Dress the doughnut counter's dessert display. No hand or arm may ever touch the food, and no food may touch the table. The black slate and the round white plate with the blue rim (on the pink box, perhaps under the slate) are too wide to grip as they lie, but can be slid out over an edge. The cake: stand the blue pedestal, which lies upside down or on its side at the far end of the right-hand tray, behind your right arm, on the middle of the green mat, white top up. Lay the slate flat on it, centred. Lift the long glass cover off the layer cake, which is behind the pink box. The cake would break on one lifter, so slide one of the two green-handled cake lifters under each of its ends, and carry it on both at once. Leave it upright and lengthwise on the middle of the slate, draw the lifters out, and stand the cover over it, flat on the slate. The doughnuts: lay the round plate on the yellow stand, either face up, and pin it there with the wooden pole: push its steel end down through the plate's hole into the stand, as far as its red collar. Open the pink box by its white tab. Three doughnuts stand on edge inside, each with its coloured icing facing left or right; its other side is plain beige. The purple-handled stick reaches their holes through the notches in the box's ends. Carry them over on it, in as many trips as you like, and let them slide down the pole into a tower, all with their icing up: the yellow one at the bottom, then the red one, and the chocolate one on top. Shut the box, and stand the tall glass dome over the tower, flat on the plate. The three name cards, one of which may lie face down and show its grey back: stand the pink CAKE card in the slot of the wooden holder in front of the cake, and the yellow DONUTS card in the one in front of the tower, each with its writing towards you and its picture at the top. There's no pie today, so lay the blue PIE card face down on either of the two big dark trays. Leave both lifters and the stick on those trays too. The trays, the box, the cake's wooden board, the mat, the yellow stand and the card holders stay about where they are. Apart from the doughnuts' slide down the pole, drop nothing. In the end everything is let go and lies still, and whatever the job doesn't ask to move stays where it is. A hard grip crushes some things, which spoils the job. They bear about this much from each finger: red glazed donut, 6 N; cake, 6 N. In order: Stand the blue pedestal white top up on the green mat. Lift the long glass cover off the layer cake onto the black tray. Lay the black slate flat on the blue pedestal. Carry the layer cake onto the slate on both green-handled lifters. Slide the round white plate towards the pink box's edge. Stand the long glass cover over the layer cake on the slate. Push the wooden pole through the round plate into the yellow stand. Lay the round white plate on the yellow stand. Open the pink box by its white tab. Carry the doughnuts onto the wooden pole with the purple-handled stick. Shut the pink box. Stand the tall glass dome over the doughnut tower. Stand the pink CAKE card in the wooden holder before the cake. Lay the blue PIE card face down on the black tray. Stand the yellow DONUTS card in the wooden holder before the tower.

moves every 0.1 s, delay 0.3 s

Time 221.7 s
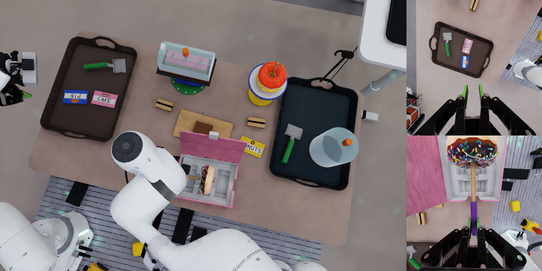C577 R464729271504600496483496401016e544634193 L375686323499600508517508402033e341631203

R499494501
hold
hold
hold
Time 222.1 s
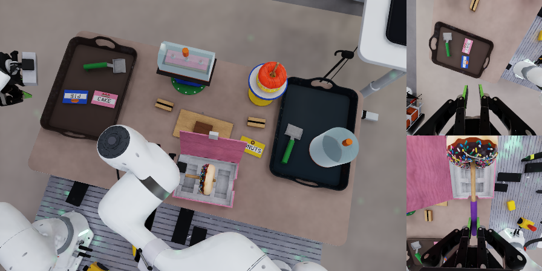C577 R465720271508600495483496402016e544633193 L375686323499600508517508402033e341631203

R501494501
R502488503501499499490
R506476506502498499490
R508468508
R510458510501497500490
R510453513502496499490
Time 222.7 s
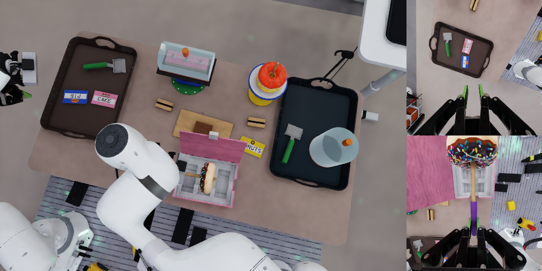C577 R465716272508600496484497401016e545633193 L375686323499600508517508402033e341631203

R510452513503497499490
R510453513502497499490
R511455515502497499490
R511456516503497499490
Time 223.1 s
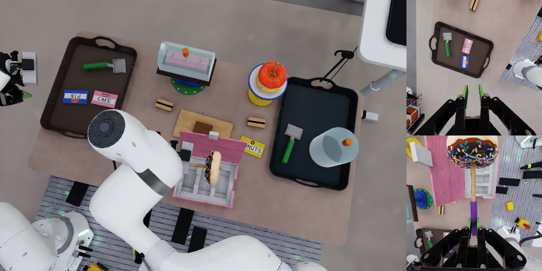C577 R469699277509600499488500401016e546633193 L375686323499600508517508402033e341631203

R512467518503496499490
R514475520503496499490
R517487525504495500490
R518493525505494500490
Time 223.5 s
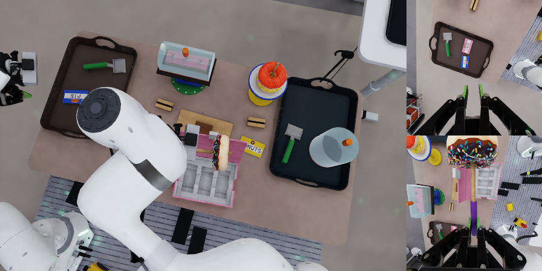C577 R473680283509600504493504400016e545634195 L375686323499600508517508402033e341631203

R519499526505494500490
R519500526504494500490
R519501527505494500490
R519500527505494500490
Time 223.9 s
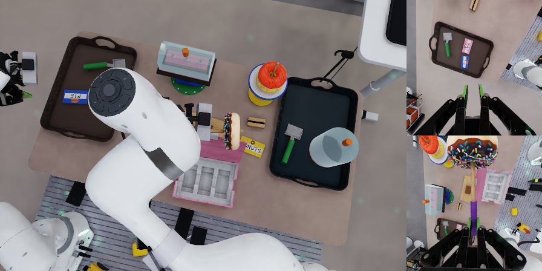C577 R480674293509599510501510401016e546634196 L375686323499600508517508402033e341631203

R519500526505494501490
R519500526505494501490
R519503526505494501490
R518504525504495501490
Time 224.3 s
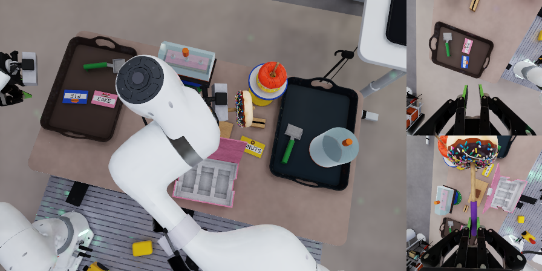C577 R488674304508598518510517402016e549633197 L375686323499600508517508402033e341631203

R516509523504495501490
R515513521504495501490
R513520519504495501490
R514522519504496501490
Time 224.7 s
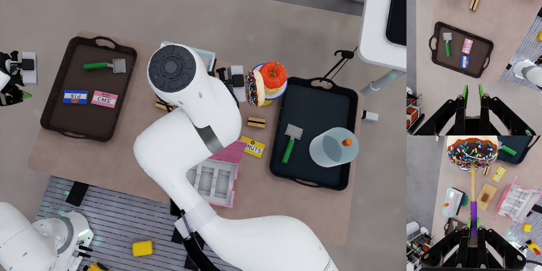C577 R495675314505597524517523404016e551633198 L375686323499600508517508402033e341631203

R513523518503496501490
R513523518503495501490
R512519518503496501490
R510516516503497501490
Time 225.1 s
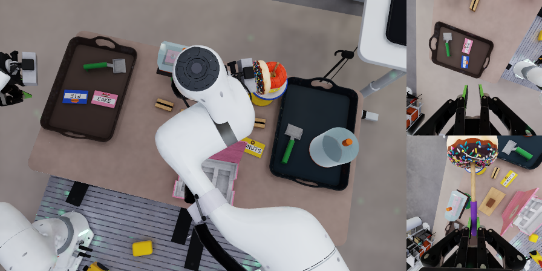C577 R502684324502595530524528407016e554632198 L375686323499600508517508402033e341631203

R507512513503497501490
R503507507
R503506506501499501490
R503505506501498501490
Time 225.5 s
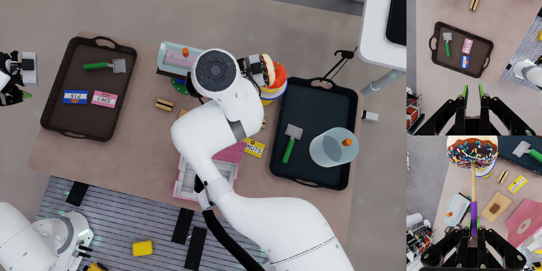C577 R507692331500594533528532410016e555632199 L375686323499600508517508402033e341631203

R504506508
R504506506
R502504505501499501490
R501502504e504500502
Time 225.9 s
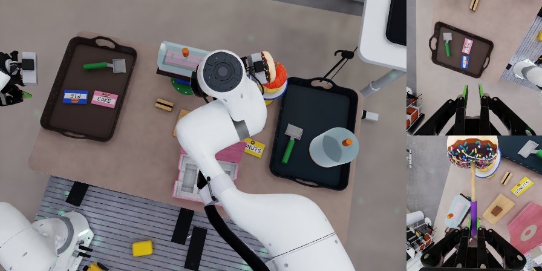C577 R509694334498594535530534411016e555632200 L375686323499600508517508402033e341631203

R502503504501499501490
R503503504
R502503503501499500490
R501502502
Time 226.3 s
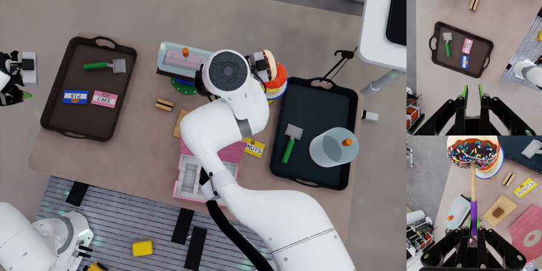C577 R510696336497593536531535411016e555633201 L375686323499600508517508402033e341631203

hold
hold
hold
R503499502500499503490
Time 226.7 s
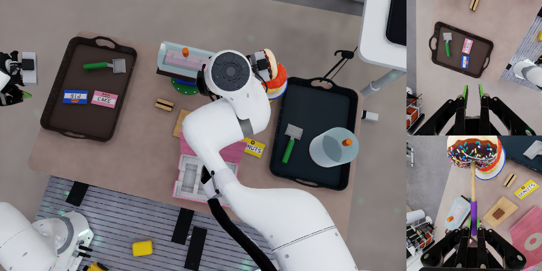C577 R511697336497593536532535412016e555633201 L375686323499600508517508402033e341631203

R506498503499499505490
R508490502497500510490
R505482501495500514490
R504475500494499515490
R504475500495499515490
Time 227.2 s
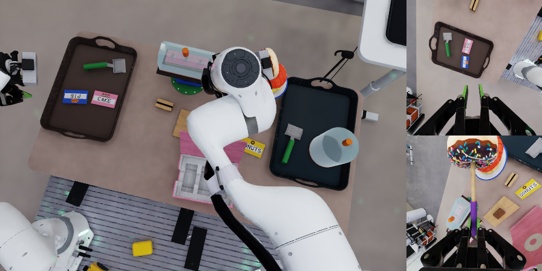C577 R512696338492593535530536412016e556633201 L375686323499600508517508402033e341631203

R503476501495500515490
R504477502495500515490
R506478503495499513490
R505480503496499512490
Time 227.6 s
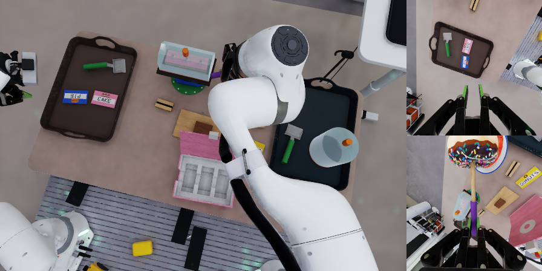C577 R514686338471591529522535409016e559633202 L375686323499600508517508402033e341631203

R506483503496500512490
R507483502496500512490
R509483502496499511490
R508483503497499511490
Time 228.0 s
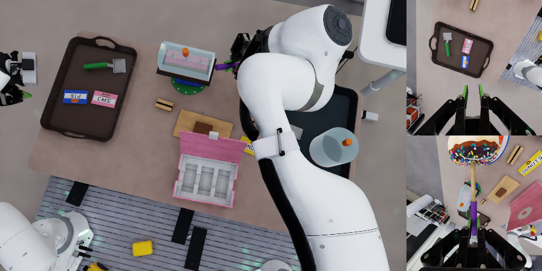C577 R517677339454586523515533407016e560634206 L375686323499600508517508402033e341631203

R509484504496500512490
R510485504496500512490
R511485504496499511490
R511485504496499511490
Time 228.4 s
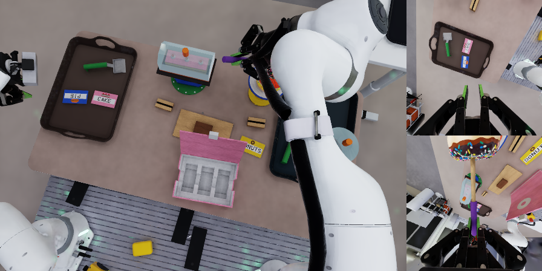C577 R520671340442579519511530405016e561635209 L375686323499600508517508402033e341631203

R512486504496500511490
R513486505497500511490
R512487504497500512490
R513488505496499512490
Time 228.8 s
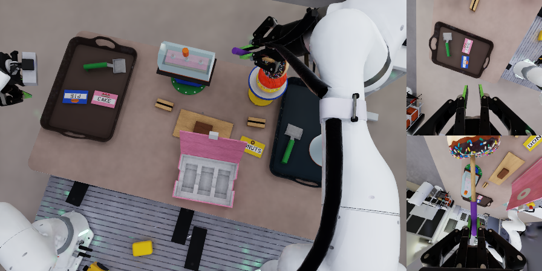C577 R525664342427567514505525403016e563638215 L375686323499600508517508402033e341631203

R514490505496499511490
R513489505496500510490
R507491502498500507490
R503494500499500504490
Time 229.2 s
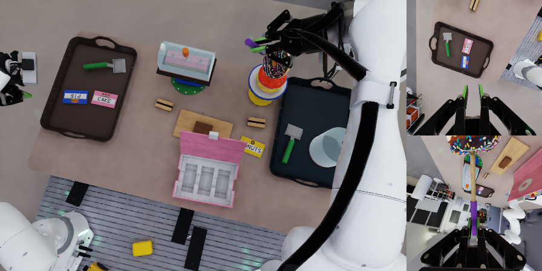C577 R530660343418556511501521402016e566641220 L375686323499600508517508402033e341631203

R500498500
R500499501
hold
hold
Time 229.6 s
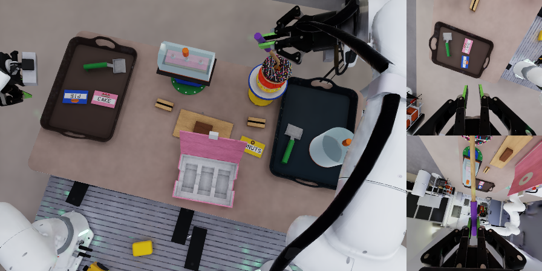C577 R535657345413548509500518402016e569643224 L375686323499600508517508402033e341631203

hold
hold
hold
hold
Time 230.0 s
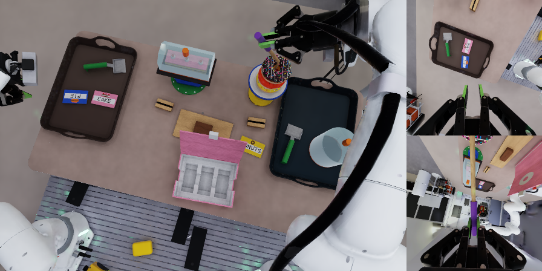C577 R535656345412547509499518402016e569644225 L375686323499600508517508402033e341631203

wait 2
R500496500 L505496499
R501493500 L510492497
R504493498500499497490 L520484494500501500500
R506495496500499495490 L525480493
R505497496500499495490 L519485496
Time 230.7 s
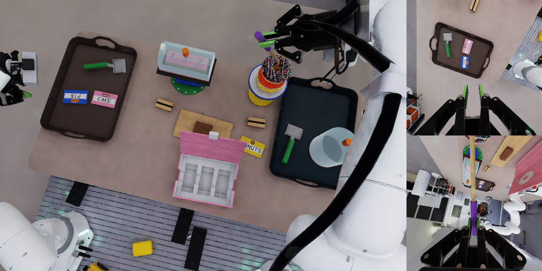C577 R535656345412547509499518402016e569644225 L375686323499600508517508402033e341631203

R508503494500499493490 L519488496500502501500
R512509492500498490490 L525487495
R512508492501498490490 L526486493500502500500
R514513489502498487490 L526491494
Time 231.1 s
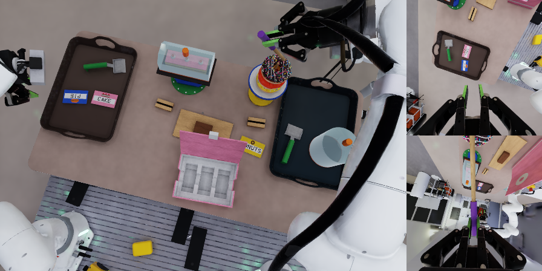C577 R537653343415552508502518402016e570644226 L385679321499600509515509402033e343630204

R519521486502497482490 L529495494499502500500
R522523483502497481490 L534497492500503500500
R521522485502497482490 L534498492
R522525486501497483490 L530501493500502500500
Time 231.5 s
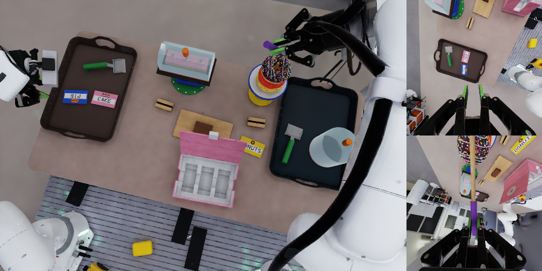C577 R543659339426567506509519402016e570643224 L396675318500600509512509401033e345629206

R522525487501497484490 L531500493
R522525490502498487490 L533500493500502500500
R522526491502498489490 L533500493500503500500
R522526491501498489490 L532500494
